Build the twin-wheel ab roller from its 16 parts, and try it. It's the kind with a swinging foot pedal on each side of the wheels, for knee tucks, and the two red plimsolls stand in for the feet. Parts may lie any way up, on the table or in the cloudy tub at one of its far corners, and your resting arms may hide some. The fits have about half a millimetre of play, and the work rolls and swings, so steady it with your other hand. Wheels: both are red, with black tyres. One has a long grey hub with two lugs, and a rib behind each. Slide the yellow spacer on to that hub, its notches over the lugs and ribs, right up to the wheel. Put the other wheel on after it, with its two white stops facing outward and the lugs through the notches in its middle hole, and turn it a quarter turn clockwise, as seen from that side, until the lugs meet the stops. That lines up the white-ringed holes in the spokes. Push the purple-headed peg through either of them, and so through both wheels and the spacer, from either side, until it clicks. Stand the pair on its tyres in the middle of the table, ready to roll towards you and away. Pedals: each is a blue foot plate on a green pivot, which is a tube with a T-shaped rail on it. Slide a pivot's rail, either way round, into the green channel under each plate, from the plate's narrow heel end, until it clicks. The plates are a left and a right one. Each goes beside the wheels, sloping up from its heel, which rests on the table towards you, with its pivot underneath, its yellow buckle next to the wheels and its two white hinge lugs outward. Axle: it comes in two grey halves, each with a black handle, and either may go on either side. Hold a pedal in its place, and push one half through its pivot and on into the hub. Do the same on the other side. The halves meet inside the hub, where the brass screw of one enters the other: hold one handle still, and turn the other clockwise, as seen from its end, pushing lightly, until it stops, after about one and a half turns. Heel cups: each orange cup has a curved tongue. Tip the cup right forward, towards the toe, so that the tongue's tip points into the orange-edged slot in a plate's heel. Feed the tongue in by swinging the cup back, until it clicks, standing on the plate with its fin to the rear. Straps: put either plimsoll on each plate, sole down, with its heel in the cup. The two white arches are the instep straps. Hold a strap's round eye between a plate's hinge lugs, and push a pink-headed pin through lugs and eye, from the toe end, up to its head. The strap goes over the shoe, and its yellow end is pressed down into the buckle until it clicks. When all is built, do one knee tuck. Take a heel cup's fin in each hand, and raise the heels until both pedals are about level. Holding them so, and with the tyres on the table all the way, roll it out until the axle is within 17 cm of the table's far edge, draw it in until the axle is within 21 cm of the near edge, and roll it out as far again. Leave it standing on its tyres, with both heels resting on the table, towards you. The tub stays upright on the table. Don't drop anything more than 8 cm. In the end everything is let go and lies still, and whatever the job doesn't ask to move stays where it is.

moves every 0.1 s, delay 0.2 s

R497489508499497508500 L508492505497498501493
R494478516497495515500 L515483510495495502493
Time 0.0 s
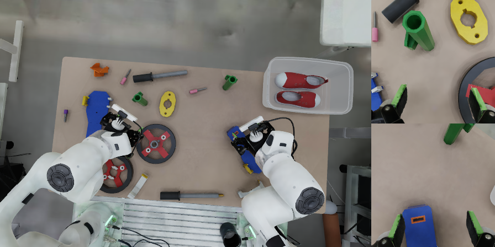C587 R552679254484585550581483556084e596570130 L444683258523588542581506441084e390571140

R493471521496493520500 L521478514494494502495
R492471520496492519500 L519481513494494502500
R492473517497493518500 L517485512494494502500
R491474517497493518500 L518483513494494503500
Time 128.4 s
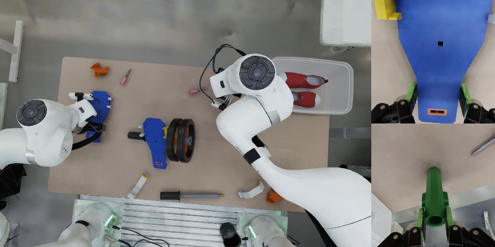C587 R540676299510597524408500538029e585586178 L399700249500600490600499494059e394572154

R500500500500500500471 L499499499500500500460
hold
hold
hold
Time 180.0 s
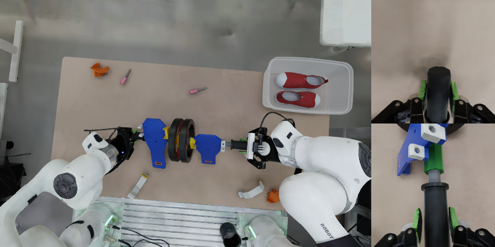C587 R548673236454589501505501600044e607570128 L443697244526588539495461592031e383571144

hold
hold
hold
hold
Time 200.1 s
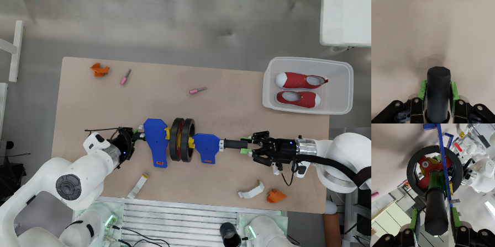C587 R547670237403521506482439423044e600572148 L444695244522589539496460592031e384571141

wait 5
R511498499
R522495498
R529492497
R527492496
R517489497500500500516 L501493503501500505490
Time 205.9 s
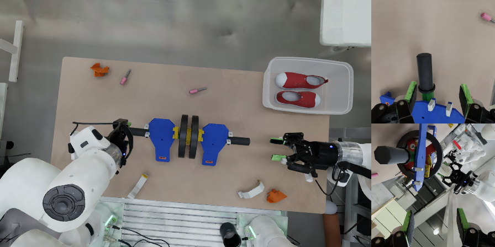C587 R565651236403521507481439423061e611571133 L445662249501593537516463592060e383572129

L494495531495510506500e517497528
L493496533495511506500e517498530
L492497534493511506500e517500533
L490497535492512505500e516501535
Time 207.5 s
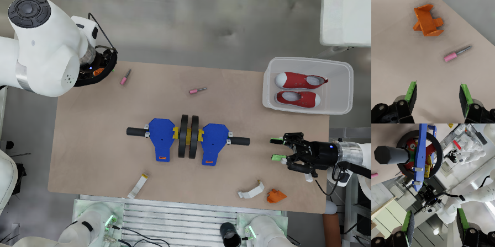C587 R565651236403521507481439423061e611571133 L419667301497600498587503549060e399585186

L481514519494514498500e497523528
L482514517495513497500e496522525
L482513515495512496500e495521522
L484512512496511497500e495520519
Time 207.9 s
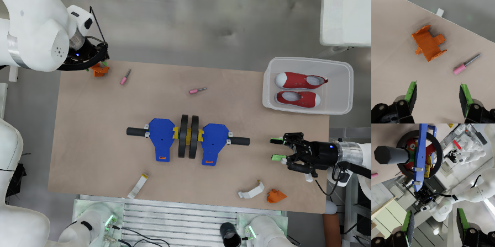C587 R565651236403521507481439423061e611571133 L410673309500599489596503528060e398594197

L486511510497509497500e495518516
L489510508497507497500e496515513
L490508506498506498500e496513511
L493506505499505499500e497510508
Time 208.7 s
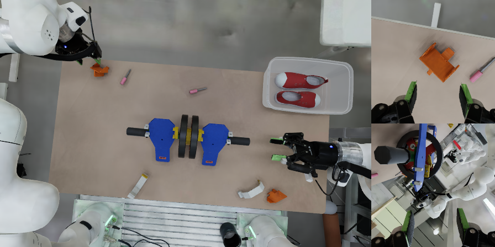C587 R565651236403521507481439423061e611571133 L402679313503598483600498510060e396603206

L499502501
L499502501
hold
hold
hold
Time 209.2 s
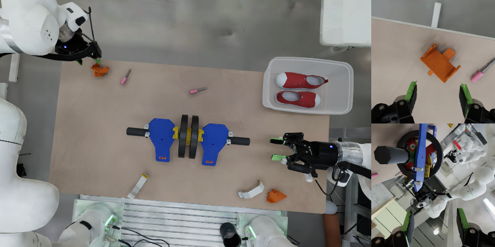C587 R565651236403521507481439423061e611571133 L402679313503598483600498509060e395603206

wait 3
R505505492504493498500 L498502499504502497463
R510511484508487497500 L497505497508503494463
R515514482509484496500 L496506492510503492465
R515514483509485496500 L497506491511503492475
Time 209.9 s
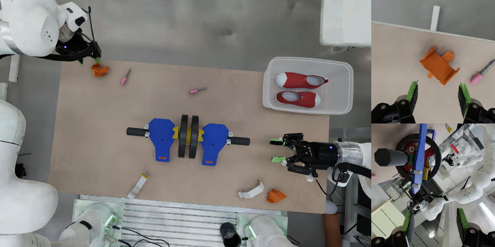C587 R567653232403523499487444418061e609571136 L401680314507599489600494507048e394600203

R514513483509485495500 L499507494511503493484
R514513482509485496500 L498508493510504493494
R514513482509485496500 L498506493510504492500
R514513482509485496500 L498505493510503492500
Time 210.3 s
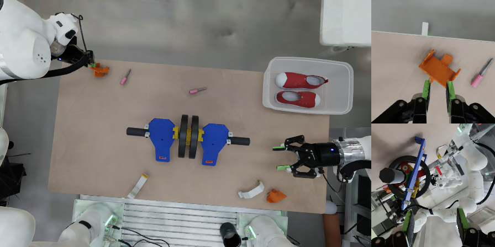C587 R573659225407530481504457410061e606572144 L400683312516599503599484500023e391590193

R514513482510485495500 L497506493510503493500
R514513482510485495500 L498506493511503493500
R514513483509485496500 L498506494511503492500
R514514483509485496500 L497506493510504493500
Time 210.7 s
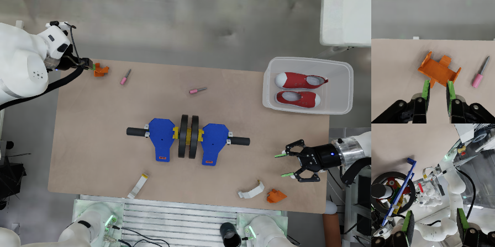C587 R578665217415540466523470407061e603572148 L399685311527595517596474492023e389585186

R514514483509485495500 L498505494510504493500
R514513482510486495500 L498505494511503492500
R514513482510486496500 L497505493511503492500
R514514481510486496500 L497505493511503493500
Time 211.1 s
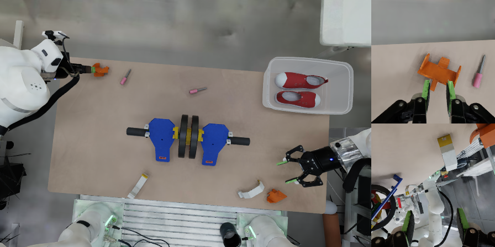C587 R584671210426550454542481411061e603572147 L398687309538588530592466482023e387582182

R513515483509485495500 L498504494511503493500
R513514483510485495500 L498505494511503493500
R514514483510485495500 L496505494510503493500
R514514482510486496500 L497504495510503493500
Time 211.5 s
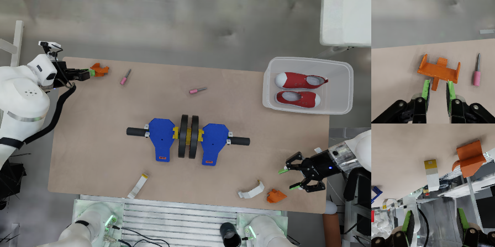C587 R590677203440560447560491421061e606571141 L397689307548578541588461472023e385581180

R512512484509487496500 L498504494510503493500
R510511486508489496500 L497504495509502494500
R509509489507491497500 L498504496507502496500
R505505494504496498500 L499502498503501498500
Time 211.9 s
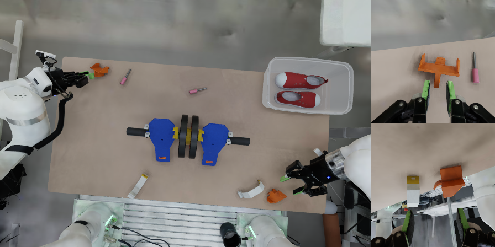C587 R595682196454570445574497433061e610571133 L396691305557567549582457463023e383581179

R505504496503497499500 L499502498502501498500
R505504496503495498500 L499501498503501498500
R504505495503495498500 L498502498504501497500
R504505495503496499500 L498503498504501498500
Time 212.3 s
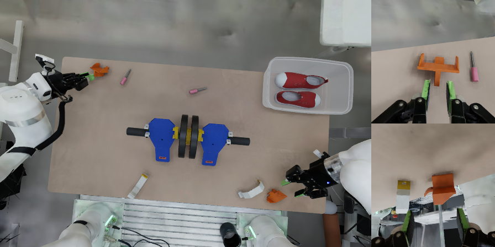C587 R598684193460574446579498439061e613571129 L396691305560562550580457459023e381581180

R505505496504496499500 L499502498503501498500
R505504496504496498500 L498502498503500498500
R503503496503497498500 L499502498503500498500
R502502498 L499502498
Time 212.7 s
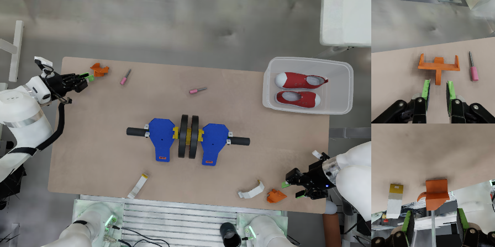C587 R599685191464577447583500444061e614572126 L395692304562558552578456456023e380582180

hold
hold
hold
hold
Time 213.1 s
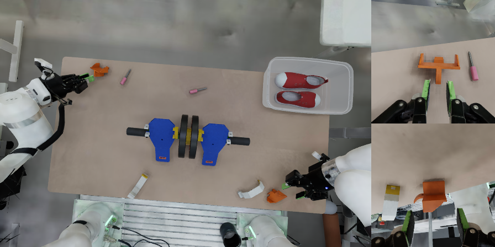C587 R600686191465577447583500445061e615572124 L395692304563557553578456455023e380582180

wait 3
R496506496501499500500 L505505504
R493513492 L511510509
R493515491 L513512512
R495512493 L510510512
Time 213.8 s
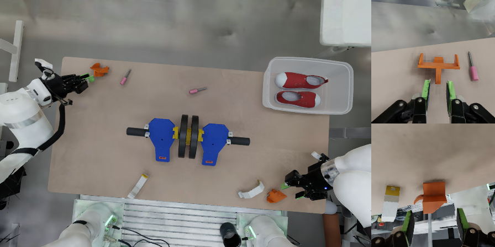C587 R598688189466578447584500446061e615572124 L397694305563557553578456455023e380583181

R497509494 L507508509
R496510493 L507508508
R498506496501499500460 L505506506499500500477
R499502499501499500460 L501502503500500500477
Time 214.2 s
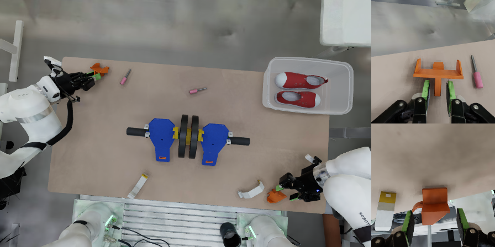C587 R596693186466578447584500446061e615572123 L401698308563557553578456455023e380585185

R500499501500500501460 L499500501500500500480
R501500500499500501460 L500500500500500500489
R501500500499500500460 L500500500500500500491
R500500500500500500460 L500500500500500500491
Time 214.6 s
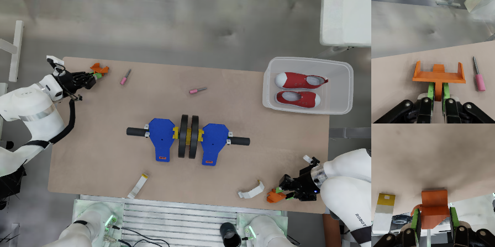C587 R596693186466578448584501446042e615572123 L401698309563557553578456455010e380586186

R499500500500500500460 L500500500500500500491
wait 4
R500491500 L500491500
R500482500 L500482500
R501461500 L500462499
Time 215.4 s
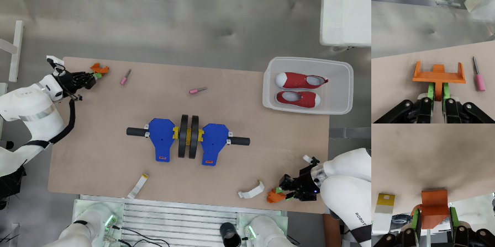C587 R596693186466578447584500446042e616573121 L401697309563557554578456455010e380585185

R502449499 L500450498
R502442498 L500444498
R502445498 L500448498
R501470499 L500474498
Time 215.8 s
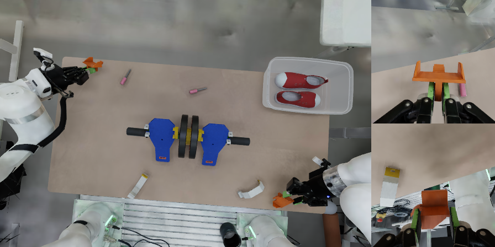C587 R596673186466578448584501446042e618574113 L401677310562556554578457455010e383580177

R500492500 L499494499
R500505499 L499507500
R501502500 L499502502
L500498502
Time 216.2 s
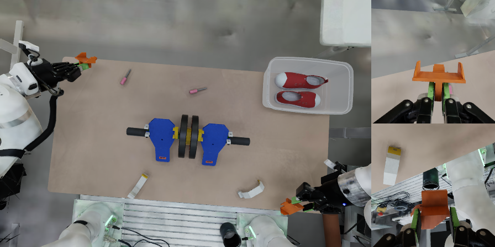C587 R596666186467578447584500446042e619576109 L401671309563557553578456455010e385578172

hold
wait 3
L501499499e501500499
L506497496498501500491e502499497
L512493491496502500491e505497493
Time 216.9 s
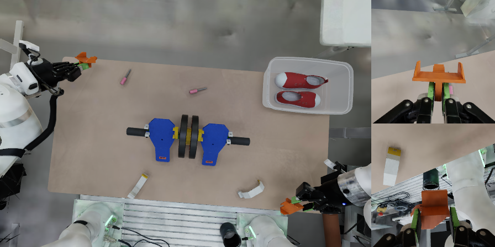C587 R596666186466578447584500446042e619576109 L401671309563557553578456455010e385577172

L518489485494504500491e507495487
L521487479493504500491e508493483
L524487474491504501491e508493480
L525485469490504502491e509492476
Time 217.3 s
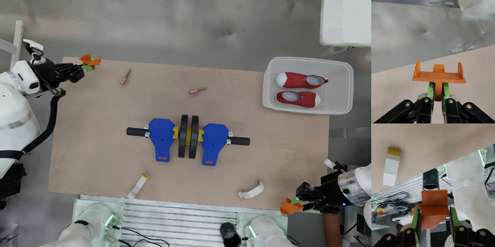C587 R596666186466578447584500446042e619576109 L409667304565560546576452455010e387576168

L526484464488504502491e508492473
L524485460487504503491e506493471
L522486457487503505491e504494470
L519486455486501506491e501495467
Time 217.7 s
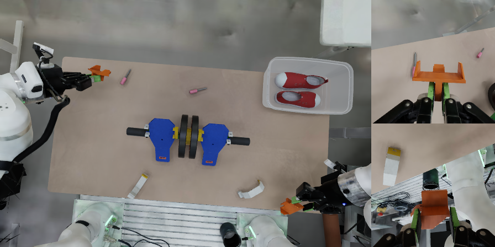C587 R596666186466578447584500446042e619576109 L420660290566569531574447459010e390573158

L516487452485500506491e499496466
L510489451486500507491e496497467
L506491451487498509491e493499467
L502492451487496510491e490500466
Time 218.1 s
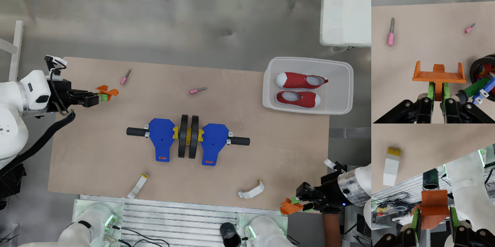C587 R596666186466578447584500446042e619576109 L428655271560579515579446470010e391571145

L498493453488496510491e487502469
L494494457489495510491e485503472
L491496461490494510491e484504475
L490497464492494510491e483505477
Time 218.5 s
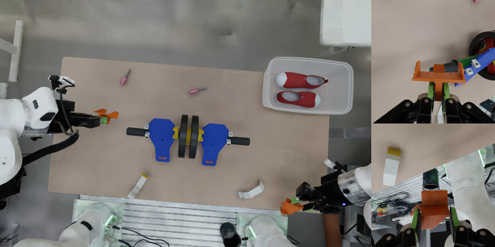C587 R596666186466578447584500446042e619576109 L428652252547588503587454485010e386572132

L488498469494494509491e483505479
L489499473495495508491e483506482
L490500477496495507491e485505486
L491500483497496506491e487504490
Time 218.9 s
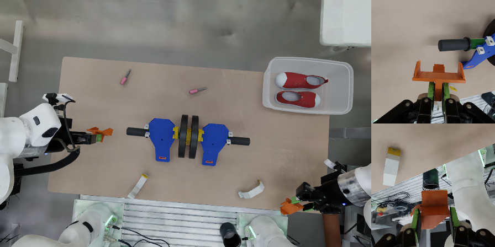C587 R596666186466578447584500446042e619576109 L424650238535593497593464497010e380574123

L493500487498497504491e491504492
L495501492498498502491e494502496
L498501497e498501498
hold
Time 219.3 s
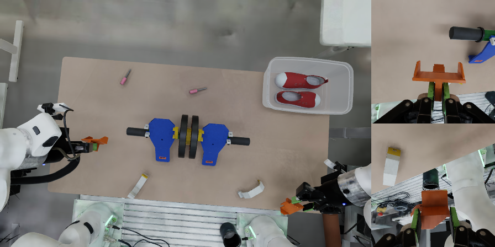C587 R596666186466578447584500446042e619576109 L421650233530595495595470503010e376575120

hold
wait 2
L507504499499500501491e500499503
L525514498498501504491e501496516
L550528496496503509491e505492532
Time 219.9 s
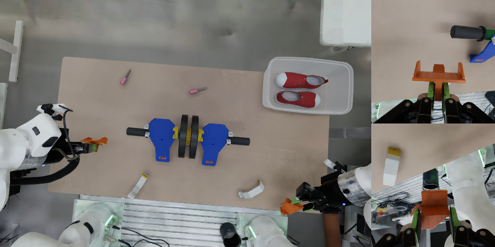C587 R596666186466578447584500446042e619576109 L422651233530595495595470503010e377574123

L570539491496503512491e513490544
L579544483497504513491e521492547
L577543473500504512491e526495540
L568540467501504510491e528498532
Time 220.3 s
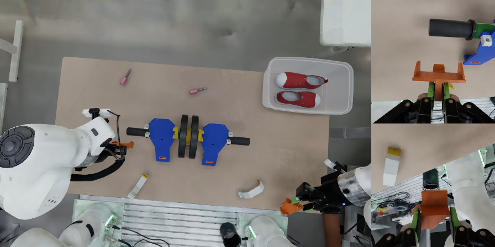C587 R596666186466578447584500446042e619576109 L449666228514598487599486499010e381572135

L553532469502504508491e526500522
L529519481501502505491e517500512
L509505495e506500504
L498499502
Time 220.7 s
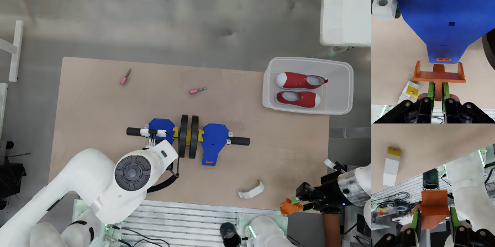C587 R596666186466578447584500446042e619576109 L473680215500599488600499493010e390571146

L497499501
hold
hold
hold
